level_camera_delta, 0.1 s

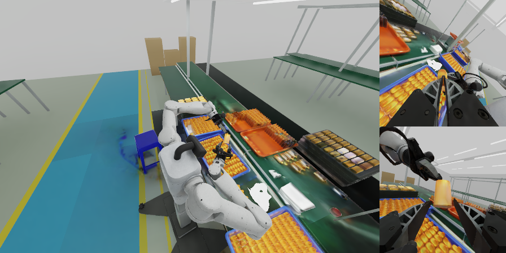R 283 746 646, 44 -13 89, 87 -19 -46, 56. L 290 691 706, 52 40 -75, -48 -60 -65, 5. Camera 1024, 0 67 75, 100 0 0

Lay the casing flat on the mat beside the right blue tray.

R502499502500500500500 L498501498500500500495
